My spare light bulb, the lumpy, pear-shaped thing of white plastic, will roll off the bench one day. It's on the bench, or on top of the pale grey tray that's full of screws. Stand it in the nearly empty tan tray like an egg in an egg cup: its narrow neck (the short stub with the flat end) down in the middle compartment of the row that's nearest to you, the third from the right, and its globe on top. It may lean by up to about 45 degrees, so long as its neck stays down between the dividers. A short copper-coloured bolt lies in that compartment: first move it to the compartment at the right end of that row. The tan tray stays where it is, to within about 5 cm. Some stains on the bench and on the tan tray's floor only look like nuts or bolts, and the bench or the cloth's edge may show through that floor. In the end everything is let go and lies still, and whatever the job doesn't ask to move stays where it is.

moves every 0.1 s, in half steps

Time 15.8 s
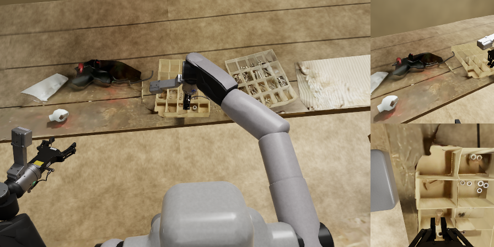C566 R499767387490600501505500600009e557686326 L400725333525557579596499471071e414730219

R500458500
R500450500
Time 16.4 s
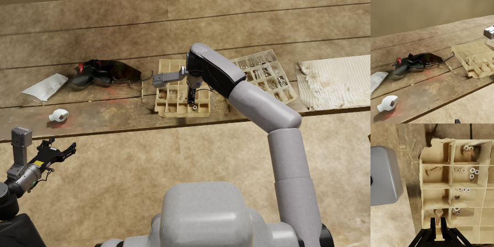C566 R505756386493600500505500600009e563677327 L400725333525557579596499471071e414730219

R576486497501500490492
R578504495501502490492
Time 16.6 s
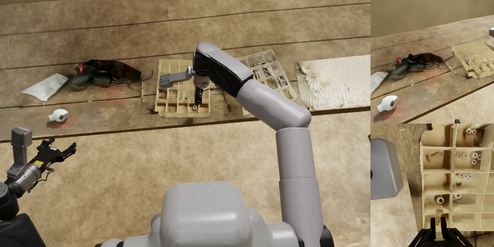C566 R513756385496600500505500600009e568675327 L400725333525557579596499471071e414730219

R570514496501500490492
R540530499500500494492
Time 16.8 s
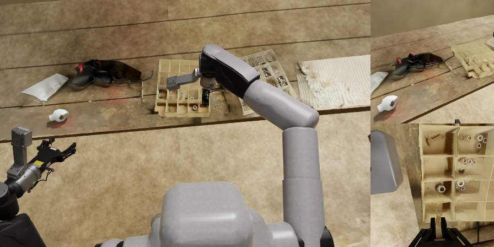C566 R519758385499600500505500600009e572675327 L400725333525557579596499471071e414730219

R514538501e498506500
R500540498e490508501
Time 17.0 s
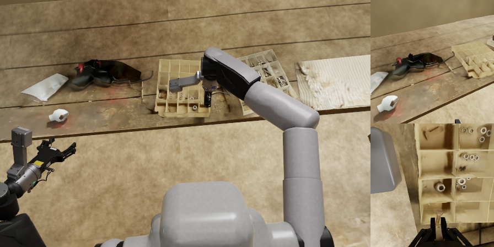C566 R521762385500600500505500600009e572676327 L400725333525557579596499471071e414730219

R496534498
R492530498
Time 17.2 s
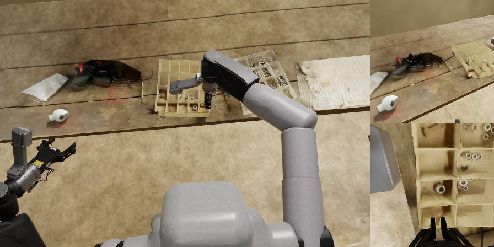C566 R521766386501600501505499600009e571677327 L400725333525557579596499471071e414730219

R492530496
R492524496
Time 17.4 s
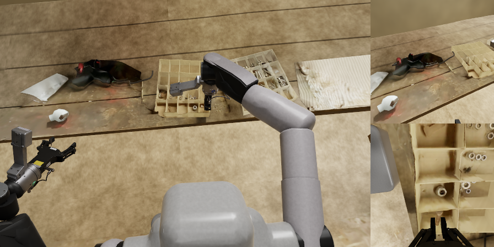C566 R521769386501600501505499600009e571679327 L400725333525557579596499471071e414730219

R492518496
R490506495500500502514
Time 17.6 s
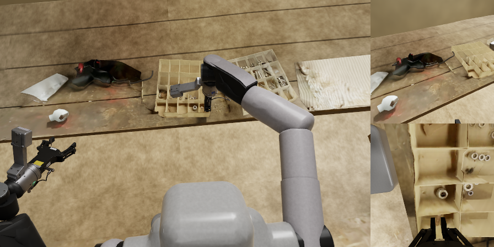C566 R521771385501600501505499600009e571680327 L400725333525557579596499471071e414730219

R490500497500500502509
R492496498498500502507
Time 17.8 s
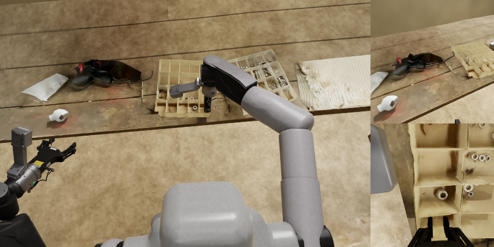C566 R521771385501600501505499600017e570680327 L400725333525557579596499471071e414730219

R492496498
R492496496
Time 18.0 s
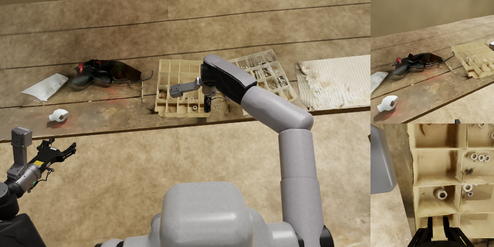C566 R521771385501600500505500600017e570680327 L400725333525557579596499471071e414730219

R492496496
R494496498
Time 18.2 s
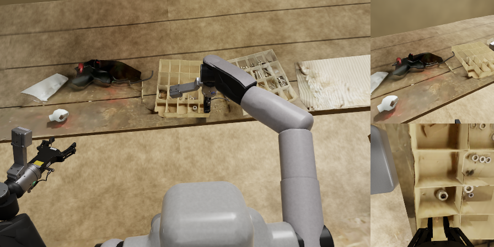C566 R521771385500600500505500600017e570680327 L400725333525557579596499471071e414730219

R496496500
R496498500
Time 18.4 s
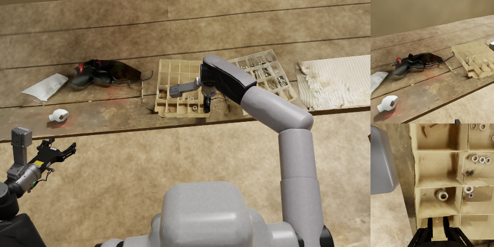C566 R520771385500600500505500600017e570680327 L400725333525557579596499471071e414730219

hold
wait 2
R500484500 L508504525
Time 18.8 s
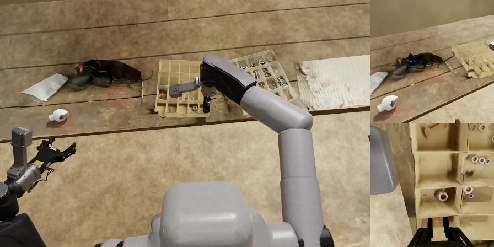C566 R520770385500600500505500600017e570680327 L401725334525557579596499471071e413730220

R500470500 L517508549
R506442500 L521514583494500504500
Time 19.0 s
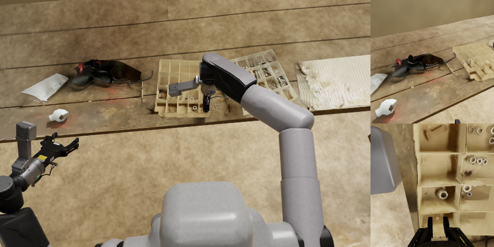C566 R520767384500600499505501600017e571678327 L402726340524558578596499472071e411730224

R514422499 L519520605488498507500e445474583
R543410493 L501524610477498517500e424440599
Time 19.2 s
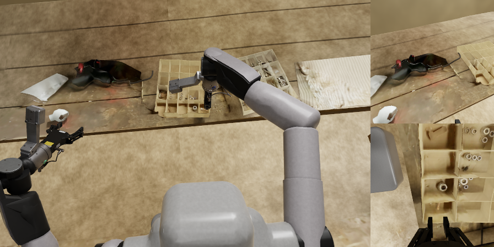C566 R521759384500600499505501600017e574673326 L403729351521563575596500473071e406727233

R567408484 L483532605466498526500
R590418478 L465528586466508538500
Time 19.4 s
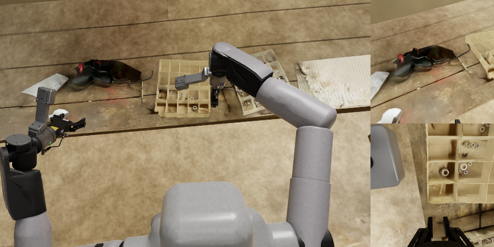C566 R528750381500600499505501600017e581667324 L402733360514573566596507472071e398718243

R598426474e589430461 L456522567469520546500
R608440473e589436451 L441520546469524548500
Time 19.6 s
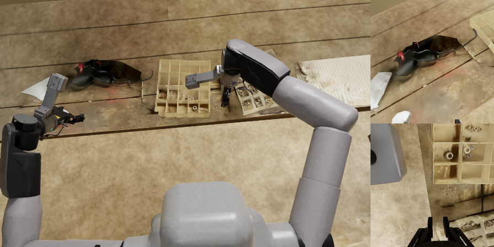C566 R538744378500600499505501600017e590660320 L398736366507582557591518463071e393707252

R612444473 L442520536469528546500
R614454467 L438518532467532544500e497430582
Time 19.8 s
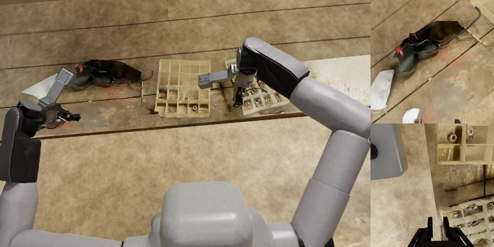C566 R548739375499600499505501600017e599656315 L392739369500588547583526451071e391700259

R616460469 L438518528465534542500
R600474476 L444516527466536536500
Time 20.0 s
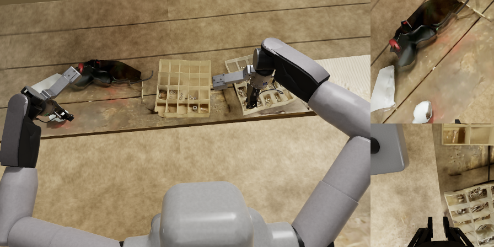C566 R558735371499600499505501600017e606654310 L386742371492593536572531437071e392695267

R579484481e547478453 L454518523466536532500
R545494491e520478473 L459520517466536528500e520426569
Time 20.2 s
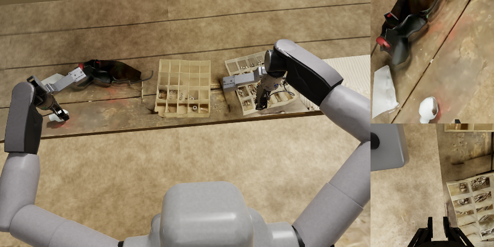C566 R565734370500600499505501600017e610652306 L382745373487596526559529424071e394690275

R518496497 L455520511464536528500
L459514509472530524500
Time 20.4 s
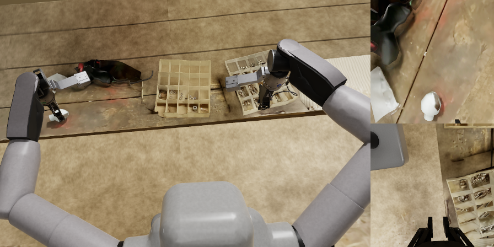C566 R566734369500600500505500600017e611651305 L378747374481597517546524415071e397683281

L474514506479526517500
L488508503490514507500
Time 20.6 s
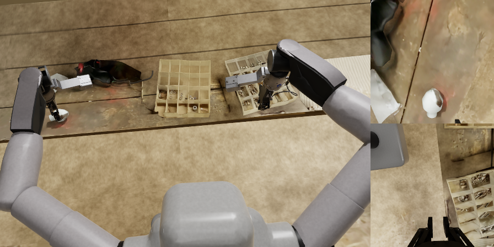C566 R566734369500600500505500600017e611651305 L376749374477597513538521410071e399681284

L496502500
hold
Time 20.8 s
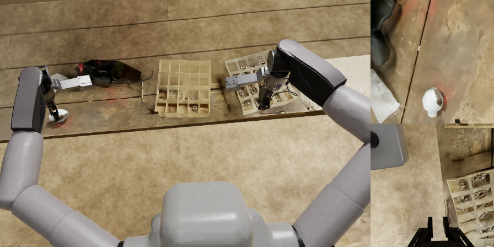C566 R566734369500600500505500600017e611651305 L376749375477597512537520409071e399681285

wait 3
L498514504
L496530506498502500500
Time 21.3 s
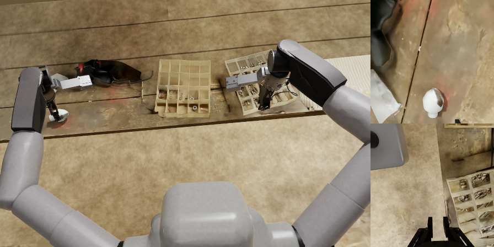C566 R566734369500600500505500600017e611651305 L375750375477597512537520409071e399681285

L494554508498504500500
L491566509
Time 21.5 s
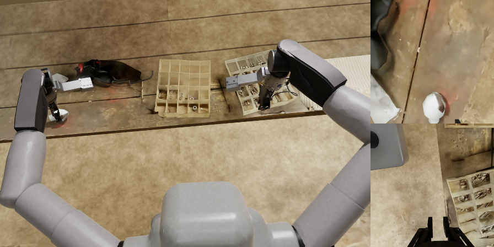C566 R566734369500600500505500600017e611651305 L375755376477597512536520409071e401683287

L490564505498502500500e515512519
L492554505e515508519
